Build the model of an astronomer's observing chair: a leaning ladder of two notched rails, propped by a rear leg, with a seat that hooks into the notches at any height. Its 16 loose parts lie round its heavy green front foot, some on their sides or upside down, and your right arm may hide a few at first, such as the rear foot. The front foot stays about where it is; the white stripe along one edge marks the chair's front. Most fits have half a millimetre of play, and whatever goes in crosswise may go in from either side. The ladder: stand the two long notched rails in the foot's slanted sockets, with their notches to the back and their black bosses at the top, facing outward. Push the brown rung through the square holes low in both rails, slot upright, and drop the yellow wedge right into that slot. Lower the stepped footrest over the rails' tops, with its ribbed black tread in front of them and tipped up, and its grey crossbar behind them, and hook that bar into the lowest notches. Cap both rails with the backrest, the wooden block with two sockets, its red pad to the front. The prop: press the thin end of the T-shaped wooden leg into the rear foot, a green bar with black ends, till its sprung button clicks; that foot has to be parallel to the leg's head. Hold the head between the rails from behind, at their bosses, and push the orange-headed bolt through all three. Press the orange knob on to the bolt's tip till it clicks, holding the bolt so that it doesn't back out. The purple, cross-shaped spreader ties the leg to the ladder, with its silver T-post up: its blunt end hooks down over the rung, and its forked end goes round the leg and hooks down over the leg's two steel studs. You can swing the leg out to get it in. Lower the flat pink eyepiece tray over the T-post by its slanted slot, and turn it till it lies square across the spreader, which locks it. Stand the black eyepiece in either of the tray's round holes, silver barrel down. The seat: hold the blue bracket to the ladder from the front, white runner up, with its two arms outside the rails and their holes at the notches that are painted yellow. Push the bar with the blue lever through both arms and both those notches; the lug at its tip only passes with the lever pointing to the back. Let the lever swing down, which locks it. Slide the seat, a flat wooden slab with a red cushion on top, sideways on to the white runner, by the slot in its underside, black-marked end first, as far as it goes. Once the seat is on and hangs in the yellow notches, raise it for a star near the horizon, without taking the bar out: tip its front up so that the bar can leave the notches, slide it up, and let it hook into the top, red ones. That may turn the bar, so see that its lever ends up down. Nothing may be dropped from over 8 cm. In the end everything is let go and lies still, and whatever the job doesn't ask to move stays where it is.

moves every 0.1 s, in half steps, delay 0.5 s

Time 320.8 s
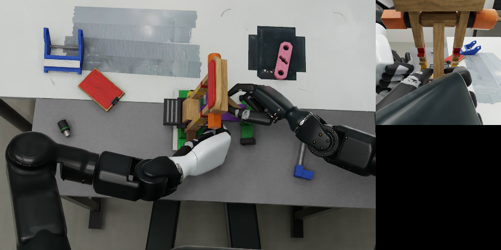C574 R518746332401516500500501600015e609709279 L509767316506586551600494499013e424719294

R498500500e503524490 L500514500500500508492
R496500500498500506491 L498514498501500510492
R496500500 L494512498499500510492
R498498500 L492512498498500508492
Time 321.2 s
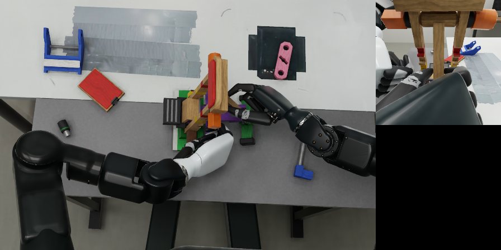C574 R518747332401516500500501600015e609709279 L510768316500585552600499501013e427720294

R502496500502500498491 L490510499498500506492
R502498500 L494512498
R502500500e503518490 L498514496
Re503518490 L496512498
